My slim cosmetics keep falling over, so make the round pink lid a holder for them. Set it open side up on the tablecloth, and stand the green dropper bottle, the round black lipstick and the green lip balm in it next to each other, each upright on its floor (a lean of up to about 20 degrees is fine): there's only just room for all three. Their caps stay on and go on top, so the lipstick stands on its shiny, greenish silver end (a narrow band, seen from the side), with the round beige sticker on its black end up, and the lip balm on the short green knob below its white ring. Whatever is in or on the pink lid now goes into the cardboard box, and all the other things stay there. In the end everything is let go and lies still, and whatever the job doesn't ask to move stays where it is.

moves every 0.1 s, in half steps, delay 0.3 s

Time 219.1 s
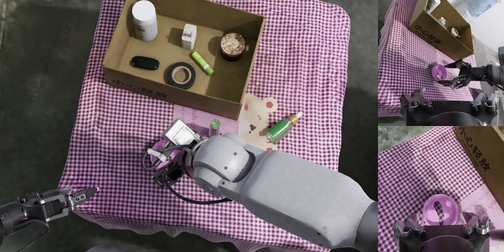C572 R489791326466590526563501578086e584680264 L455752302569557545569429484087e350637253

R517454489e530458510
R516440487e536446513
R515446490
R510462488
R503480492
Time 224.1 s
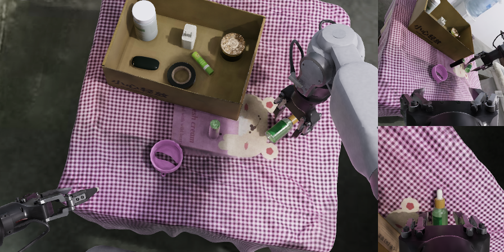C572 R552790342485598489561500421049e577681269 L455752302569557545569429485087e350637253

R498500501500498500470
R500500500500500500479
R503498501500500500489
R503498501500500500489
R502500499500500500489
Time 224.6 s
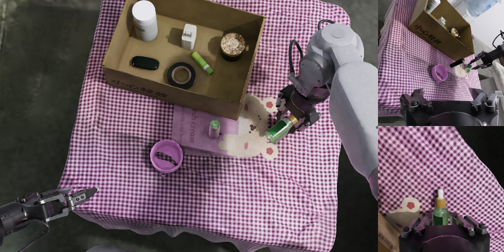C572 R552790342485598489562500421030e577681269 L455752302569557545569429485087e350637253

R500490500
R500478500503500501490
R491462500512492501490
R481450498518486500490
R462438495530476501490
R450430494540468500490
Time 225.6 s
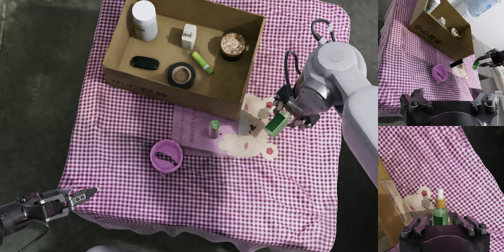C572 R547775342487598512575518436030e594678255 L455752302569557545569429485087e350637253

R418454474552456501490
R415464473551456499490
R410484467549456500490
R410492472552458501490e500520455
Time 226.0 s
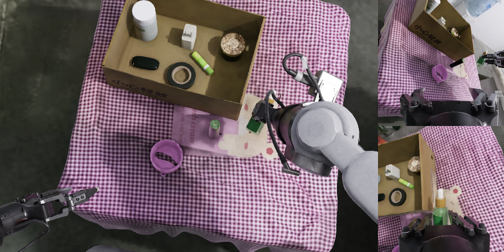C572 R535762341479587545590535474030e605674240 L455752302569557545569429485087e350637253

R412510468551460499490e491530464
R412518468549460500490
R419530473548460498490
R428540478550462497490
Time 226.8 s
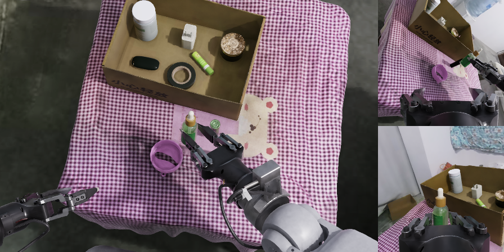C572 R498761333440536572580520556030e601684230 L455752302569557545569429485087e350637253

R487540497515490499490
R497532499506496499490
R504514503
R500506500
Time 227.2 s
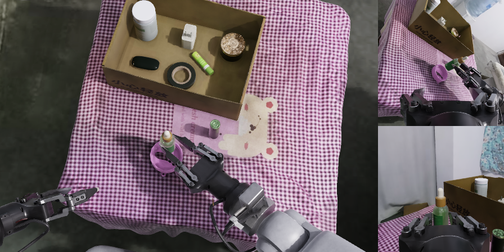C572 R489769330428520566568504573030e591694233 L455752302569557545569429485087e350637253

hold
hold
hold
hold
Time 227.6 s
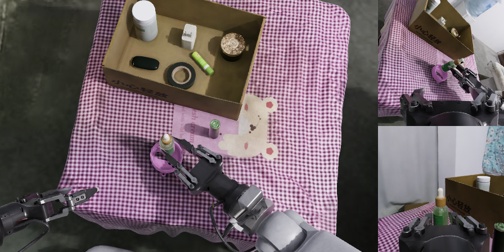C572 R488773330427519565567501575030e587696234 L455752302569557545569429485087e350637253

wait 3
R500502500
R500506500
R501514502
R501522502
R500528500e478520487
R500530500e474524484
R504528500
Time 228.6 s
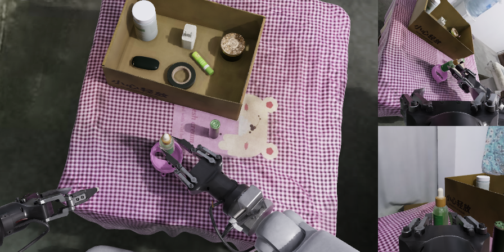C572 R488775330427519565567501574030e586697234 L455752302569557545569429485087e350637253

R505524502
R503516501
R502510499
R502504499e493508486
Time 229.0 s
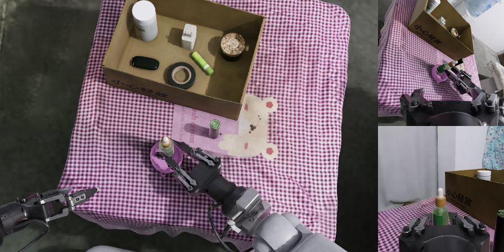C572 R488780330427519565567502574030e582700232 L455752302569557545569429485087e350637253

Re493508486
hold
hold
hold
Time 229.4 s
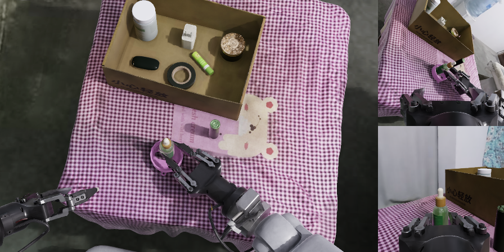C572 R488781330427519565567501574030e580702232 L455752302569557545569429485087e350637253

hold
R500502500499498498514
R500502500499498498510
R501500502502500499507
hold
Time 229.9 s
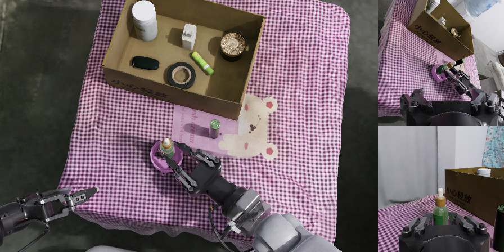C572 R488782330427519565567502574031e580702231 L455752302569557545569429485087e350637253

hold
hold
R506498495
R513496489
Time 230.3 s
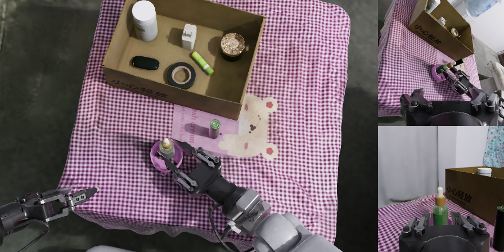C572 R488782330427519565566501575039e580702231 L455752302569557545569429485087e350637253

R523494479
R527492473
R532482475496500497500e530488458
R535472480494500496500e540480455
R533448504489504492500
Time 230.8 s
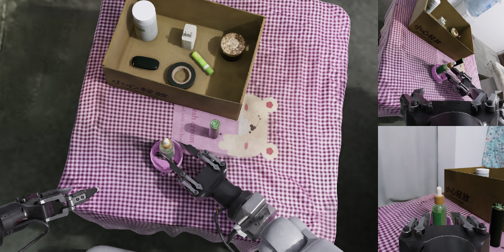C572 R492781328427519565567501575039e583700229 L455752302569557545569429485087e350637253

R528434520484504486500
R521408550479504481500
R520400571475504477500
R521408590474504475500
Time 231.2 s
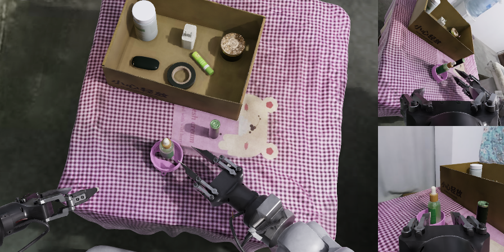C572 R500777325430530565568502573039e592695223 L455752302569557545569429485087e350637253

R525428599475504472500
R532454609472506471500e481488588
R534472617472506471500e463488608
R538500611472508471500
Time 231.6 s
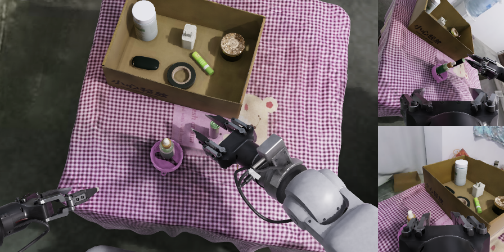C572 R507763340441556558572504569039e600684230 L455752302569557545569429485087e350637253

R541522600471508470500
R529550575471506474500
R522564563478506478500
R522574540485506479500
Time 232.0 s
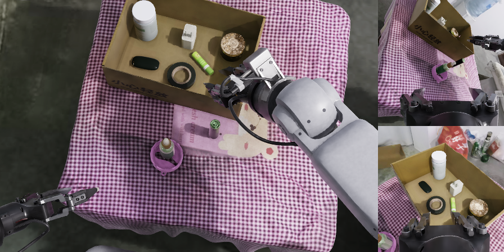C572 R513761361458578546575503566039e593681252 L455752302569557545569429485087e350637253

R512574523488504486500e440484559
R504558513492502493500e454490539
R506536517
R505516511
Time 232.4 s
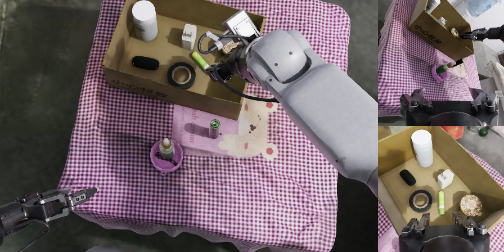C572 R514772371469588535577502563039e582673271 L455752302569557545569429485087e350637253

R504504503
hold
hold
hold
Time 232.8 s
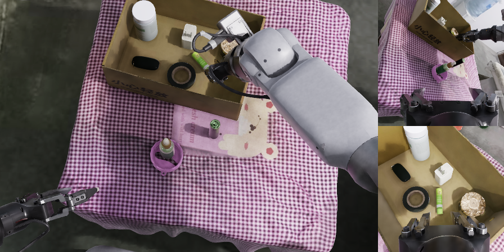C572 R514780373473591532578501562039e574673277 L455752302569557545569429485087e350637253

R496512502500500500493
R493524508500500500493
R487540511500500500495
R488550515
R494544510e454504519
R499532507e466498517
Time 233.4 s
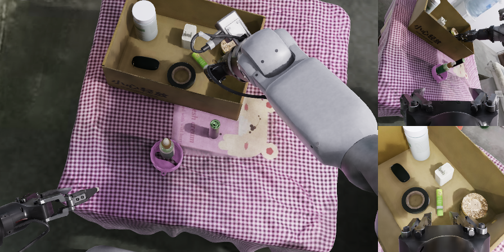C572 R513783375472590533578501563034e571674278 L455752302569557545569429485087e350637253

R509512509
R504500507
hold
hold
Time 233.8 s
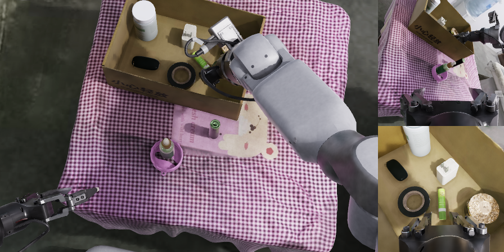C572 R511791376472590533578501563033e563675281 L455752302569557545569429485087e350637253

R501500502500500500473 L500500500500500500460
R501500502500500500473 L500500500500500500460
R503500501499500498482 L500500500500500500460
R500500500500500500494 L500500500500500500474
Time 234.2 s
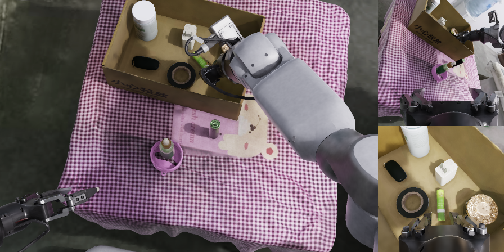C572 R511791376472590533578501563029e563675281 L455752302569557545569429485082e350637253

R500498500500500500494 L500500500500500500486
R500498500500500500494 L500500500500500500495
hold
hold
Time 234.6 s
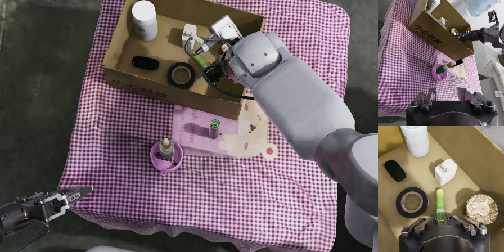C572 R511791377473591532578501563013e563675281 L455752302569557545569429485036e350637253

hold
R500488500
R500478500503500501490
R495450494510498511490
R491432482515498517490
R489408470526496525490 L516494510502506504500
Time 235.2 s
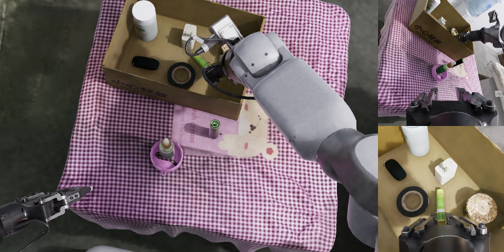C572 R512791376473591532578501563013e563675281 L455752302569557545569429485033e350637253

R476392456533492535490e621482419 L531488518504510507500
R477394436539490541490e612490399 L560470535508518512500
R478394430541490542490 L579464541510524515500
R479420410541490542490 L602448556515528517500
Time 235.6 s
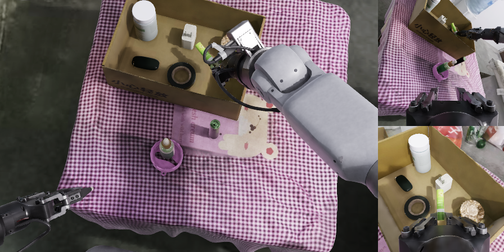C572 R513774374461580546577501563013e583672271 L456753302568559543570431483033e350638254

R480434403544492543490 L612444562515532521500
R484470383542492544490 L621438567515536521500
R486488375541492542490e499562404 L620438570517536521500
R494506380534494537490e479570414 L606444563515530517500e561574577
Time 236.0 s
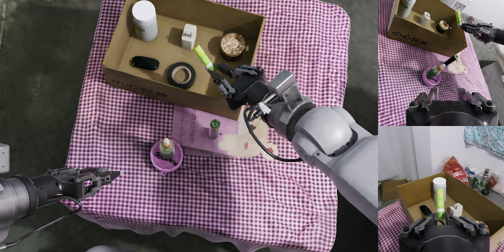C572 R510753360438546563572502569013e601672250 L471747310566567534575443466033e353644259

R502514396530496532490 L591452557513526516500e565562575
R502512428522498522490 L567466545511518513500
R501516448514498515490e418600373 L551472535508512507500
R510506479507502510490e440566412 L524488517502506504500
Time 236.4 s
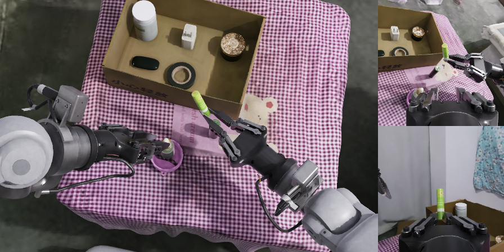C572 R507748336426505567567502574013e600684231 L492738321562575525572459444033e363657274

R516510496500506504490e476524465 L509494509e508492516
R510504502 Le502490508
hold
hold
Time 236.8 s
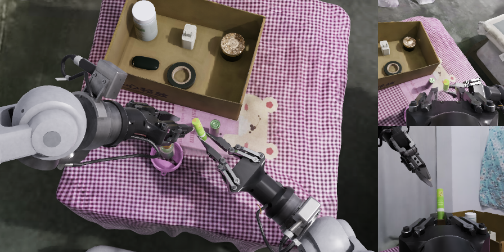C572 R507750327425491565566501575013e590697215 L500734326560577523569465437033e370662283

hold
L509508504
L516516505
L528528506
L531538509e532512529
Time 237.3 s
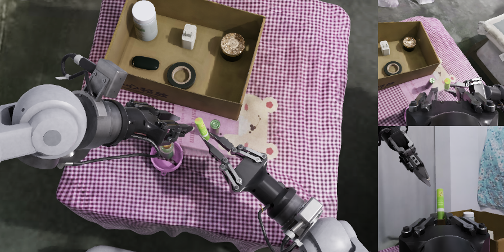C572 R507750327425491566566501575013e590697215 L500734326560577523569465437033e371661284

L525534505e528504529
L516524505
L511510504
L505504502
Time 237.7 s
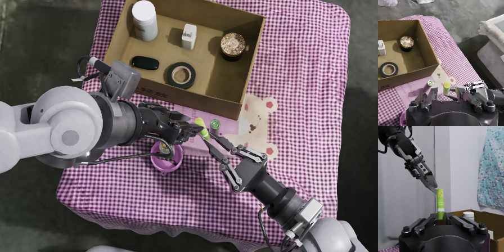C572 R507750327425491566566501575013e590697215 L505739328560577523569465437033e375664287

hold
hold
hold
hold
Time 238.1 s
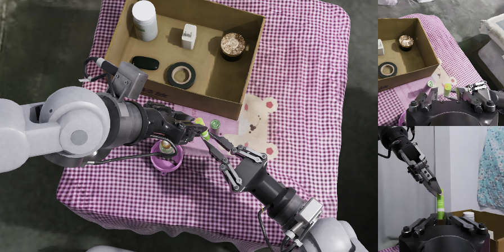C572 R507750327425491566566501575013e590697215 L507741329560577523569465437033e377664289

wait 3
L502500499501500502473
L500500500501500502473
L501498497500500500482
L499498498500500500493
L499498498500500500493
L499498498500500500493
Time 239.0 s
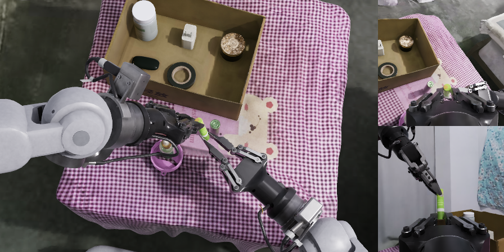C572 R507750327425491566566501575013e590697215 L507742329559577523569466437014e378664289

L497498499
L500500500
hold
hold
R500500500500500500520
R500500500500500500520
R500500500500500500516
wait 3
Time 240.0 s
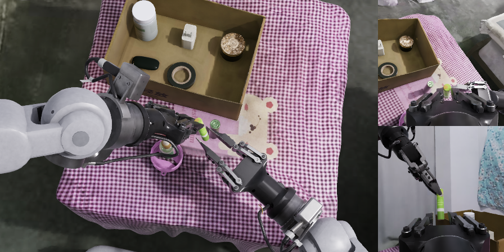C572 R507750327425491566566501575029e590697215 L507741328559577524569466437014e377664289

hold
R508500494
R515502486
R527504473
R532502466 Le500484509
R542508463496500493500 L487512496504500503490e494482505
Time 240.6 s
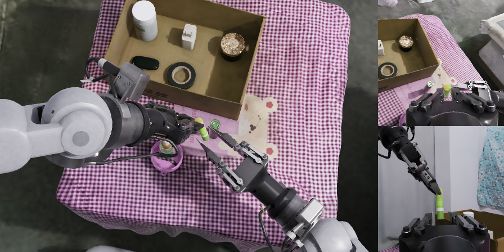C572 R508750327426491566566501575031e590697214 L507741329559577524570466437014e377664289

R546512463491500487500 L471524492508500507490
R546516468482500478500e537460448 L453544481511500513490
R538520472475498472500e537454450 L442556473513500516490
R534520483470500466500 L427574465515500521490
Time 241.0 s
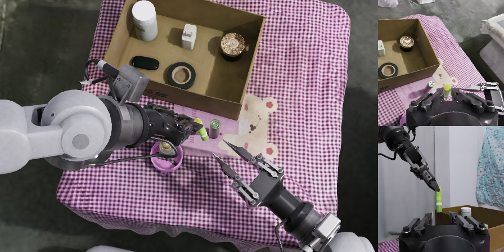C572 R516752320426495567567501575031e592695206 L506743328558577525570468436014e377663290

R533524490464498460500 L420582462518500522490
R522514491468496462500 L431580465514500520490
R516510496474496466500 L445574476511500517490
R507506496481498476500 L469556496508500512490
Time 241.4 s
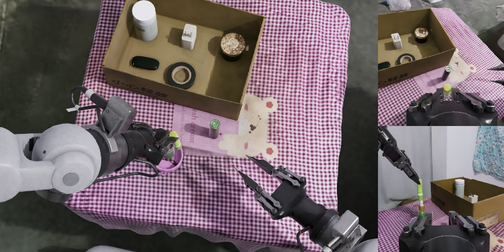C572 R527760315429528564568502574031e601685199 L493755325548580535573485433014e374663286

R504502498487498484500 L487546500504500509490
R499500498494498492500 L500526509
R496494502 L507518510
R496496500 L504508509e504512496
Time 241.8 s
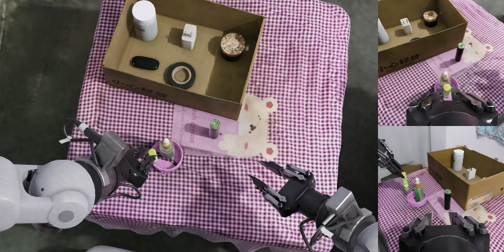C572 R531765314438555556567501574031e607677200 L484768322540582542574498433014e374667284

R498498501 L502502504e499508494
hold
hold
hold
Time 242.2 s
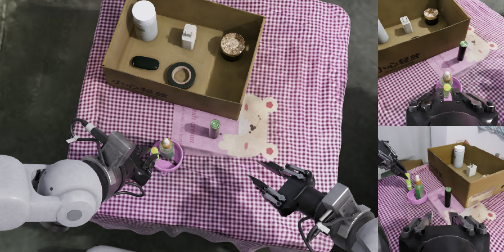C572 R531764314439557555567501574031e608676200 L485771324539582542574500433014e376669284

hold
L501502502
L502506504
L504514504
L506520504
L504526503
L500530500
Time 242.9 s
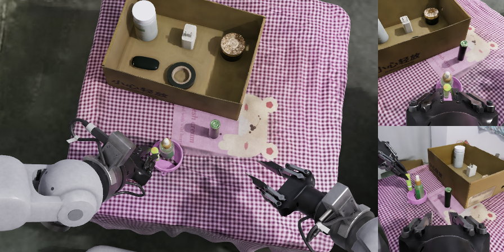C572 R531764314439557555567501574031e608676200 L486771324539582542574500433014e376670284

L499530498
L499528498
L499518498
L499512498
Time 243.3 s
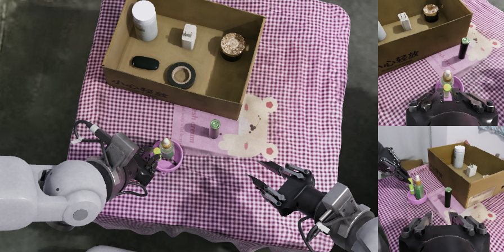C572 R531764314439557555567501574031e608676200 L486776325539582542574500433014e378672284

L502506499
L501504497
hold
hold
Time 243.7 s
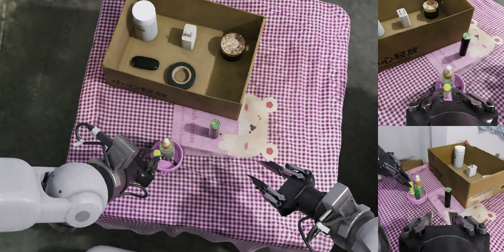C572 R531764314439557555567501574031e608676200 L486779325538582542574500433014e379674284

L501500497500500500514
L499500498500500500510
L500500500500500500508
L502500499
hold
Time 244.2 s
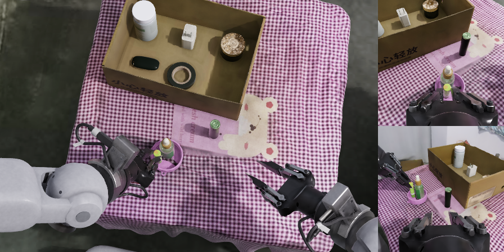C572 R531764314439557555567501574031e608676200 L486780325538582542574500433018e379674284

hold
L496484496
L493468490
L485444483
L482426482
L486434485
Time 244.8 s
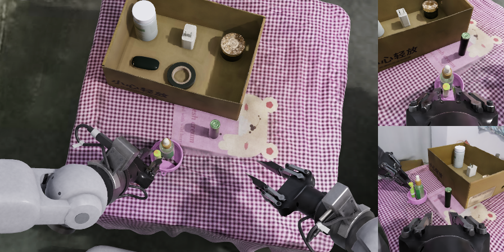C572 R531764314439557555567501574031e608676200 L486778324538582542574500433022e378673284

L492448488
L496474493
L500488500e493500490
Le496504493
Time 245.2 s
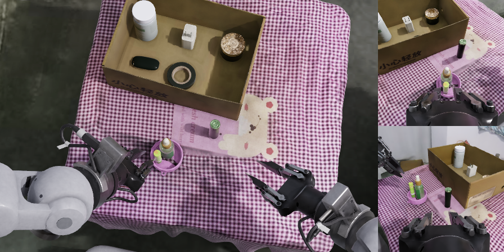C572 R531764314439557555567501574031e608676200 L482768320538582542574500433022e373667282

hold
L513490507500500500517
L527482513502500499517
L555476529504500496511
